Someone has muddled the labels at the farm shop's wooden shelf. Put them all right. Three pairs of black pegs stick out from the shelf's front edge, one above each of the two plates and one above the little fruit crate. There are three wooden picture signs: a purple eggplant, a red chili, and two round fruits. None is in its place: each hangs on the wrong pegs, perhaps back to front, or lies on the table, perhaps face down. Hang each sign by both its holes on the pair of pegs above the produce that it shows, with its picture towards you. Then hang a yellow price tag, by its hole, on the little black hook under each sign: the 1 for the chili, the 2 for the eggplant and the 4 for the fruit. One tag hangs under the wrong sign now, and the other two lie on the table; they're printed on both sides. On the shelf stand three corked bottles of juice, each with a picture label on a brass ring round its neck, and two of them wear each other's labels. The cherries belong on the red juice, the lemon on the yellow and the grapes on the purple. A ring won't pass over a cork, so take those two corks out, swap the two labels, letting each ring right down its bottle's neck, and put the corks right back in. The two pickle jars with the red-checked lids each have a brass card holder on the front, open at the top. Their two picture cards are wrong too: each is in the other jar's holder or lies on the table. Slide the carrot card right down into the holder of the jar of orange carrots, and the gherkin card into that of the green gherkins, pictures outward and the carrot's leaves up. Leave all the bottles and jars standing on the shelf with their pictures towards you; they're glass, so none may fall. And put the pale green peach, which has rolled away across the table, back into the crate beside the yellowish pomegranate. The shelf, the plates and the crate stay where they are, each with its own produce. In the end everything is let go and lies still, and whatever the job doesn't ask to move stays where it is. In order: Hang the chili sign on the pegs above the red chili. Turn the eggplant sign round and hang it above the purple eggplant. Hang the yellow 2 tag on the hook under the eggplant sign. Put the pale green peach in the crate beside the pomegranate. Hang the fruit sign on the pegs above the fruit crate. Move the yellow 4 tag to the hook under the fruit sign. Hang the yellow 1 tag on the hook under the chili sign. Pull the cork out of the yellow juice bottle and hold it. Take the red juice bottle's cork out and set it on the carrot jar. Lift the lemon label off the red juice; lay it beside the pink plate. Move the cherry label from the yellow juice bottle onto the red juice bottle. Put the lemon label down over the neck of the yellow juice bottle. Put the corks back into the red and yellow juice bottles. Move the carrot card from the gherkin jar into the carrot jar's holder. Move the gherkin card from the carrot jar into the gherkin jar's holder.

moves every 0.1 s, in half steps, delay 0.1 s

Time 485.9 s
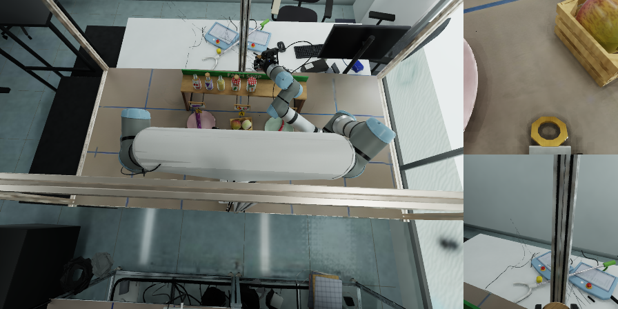C573 R537748472468543584594500535031 L471880394518589542592500461058

L504502500500500500471
L504502500500500500471
hold
L502502500500500500482
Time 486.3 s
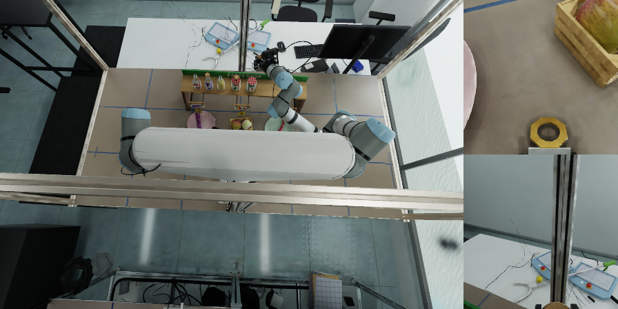C573 R537748472468543584594500535031 L472880394518589542592500461040

L500502500498500500490
L498502498498500500490
L498502498498500500490
hold
hold
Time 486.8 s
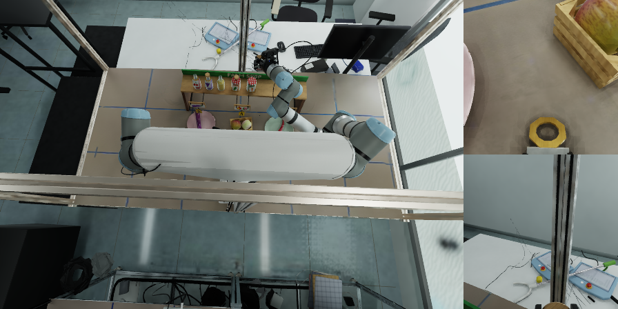C573 R537748472468543584594500535031 L472880394518589542592500461040

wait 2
L498490498
L498480498
L498468498
L498458500
L498466500
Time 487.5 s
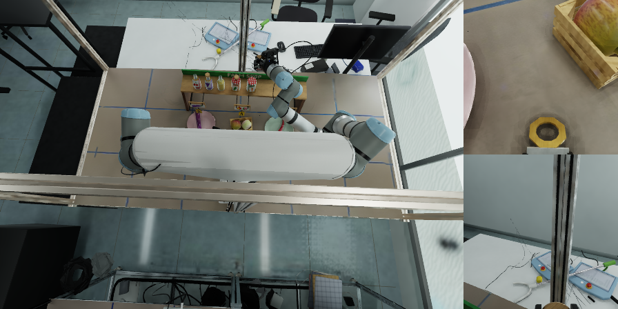C573 R537748472468543584594500535031 L472878394518589542592500461040

L498476500
L498484500
L498492500
L498494500
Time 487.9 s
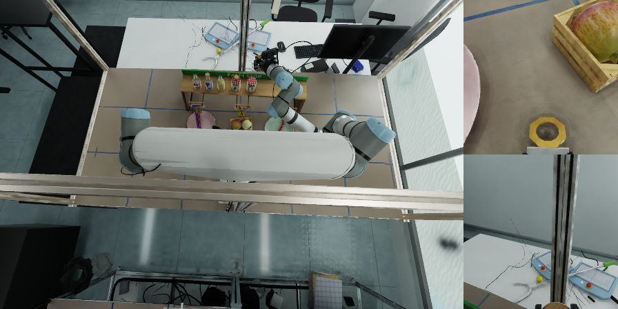C573 R537748472468543584594500535031 L472875394518589542592500461040

hold
hold
hold
hold
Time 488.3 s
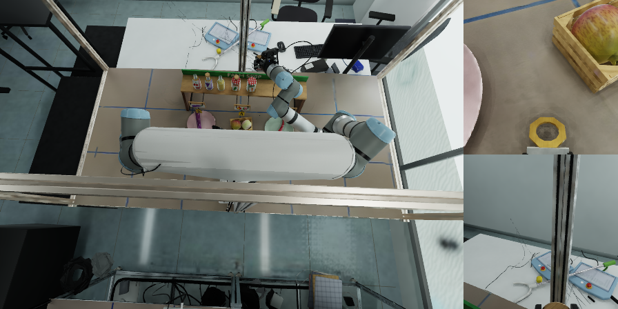C573 R537748472468543584594500535031 L472875394518589542592500461040

hold
L507488518502498500490
L523444569506492500490
L545374638514484497490
L561288711520474495490
L551306686518478495490
L535348638514482497490
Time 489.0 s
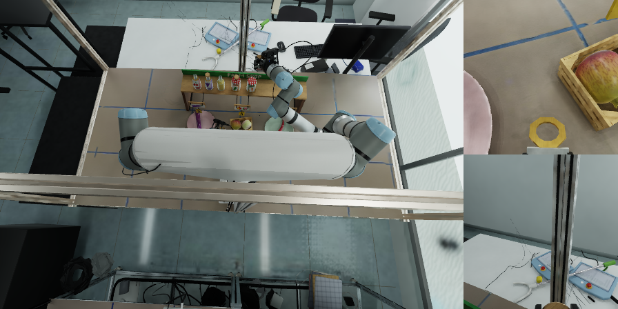C573 R537748472468543584594500535031 L477859411515586548595501468040

L528298663516478495490
L518230695522472495490
L512260668518476495490
L506312626514482495490
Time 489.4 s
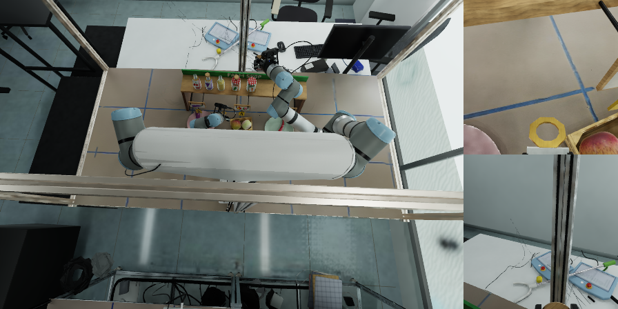C573 R537748472468543584594500535031 L480834432512583555597502477040

L494276628516480495490
L481238633520476495490
L481276609516480495490
L473266601518480495490
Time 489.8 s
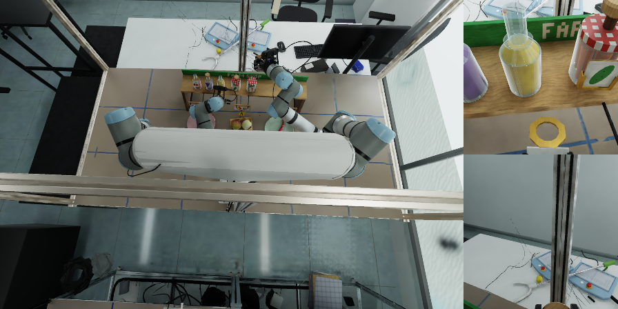C573 R537748472468543584594500535031 L479808448508578562599501486040

L474310575514484495490
L481364551510488496490
L488412531506492498490
L493450514
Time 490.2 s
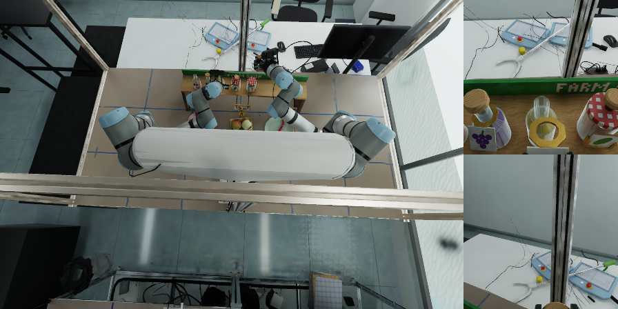C573 R537748472468543584594500535031 L476787456505575566600500492040

L498474506
L500486502
L502492500
L502496500
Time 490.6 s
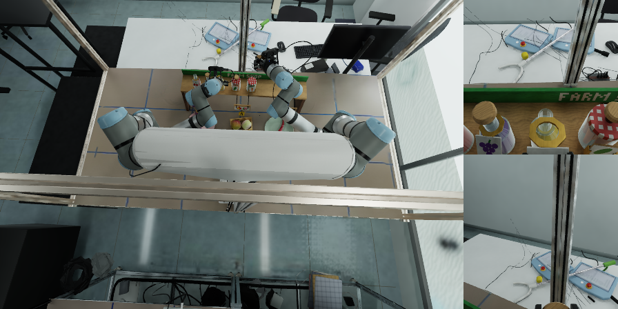C573 R537748472468543584594500535031 L476784457505575566600500493040

hold
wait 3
L500506508
L501512516
L501518522
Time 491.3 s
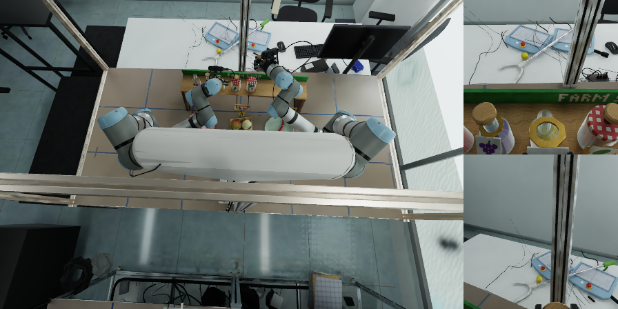C573 R537748472468543584594500535031 L476784457505575567600500493040

L501522528
L501524530
L500526532498498500490
L500526532
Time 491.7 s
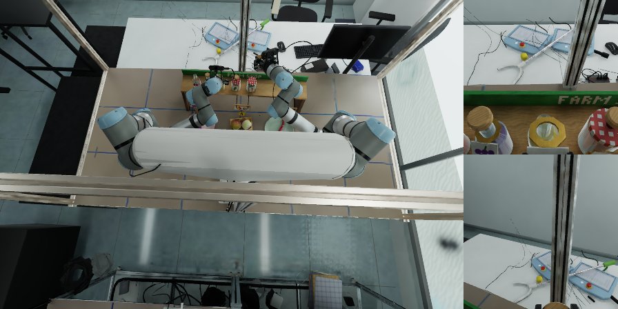C573 R537748472468543584594500535031 L477786460505575566600500493040

L500526532
L502524532
L502524532
L501520526
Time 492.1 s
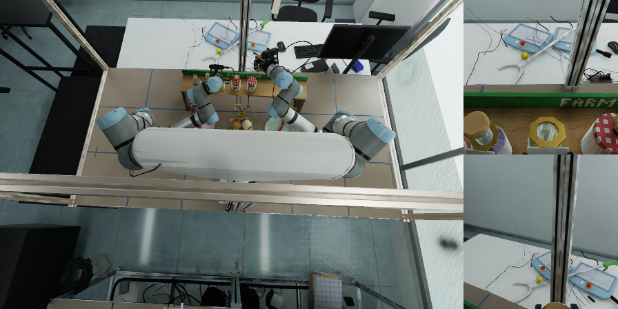C573 R537748472468543584594500535031 L477789464504575566600500494040

L501518524500498500490
L501518524
L501516522
L501514516
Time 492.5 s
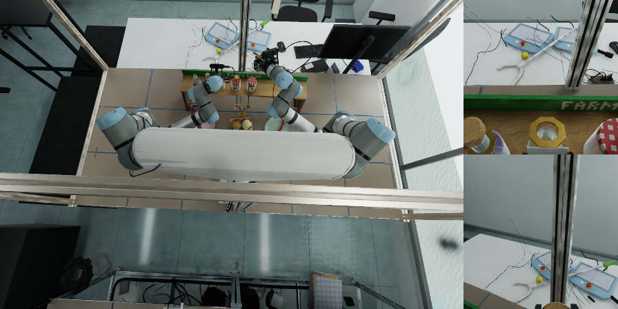C573 R537748472468543584594500535031 L477791467504575566600500494040

L500512510
L500512504
L500510500
L500510498
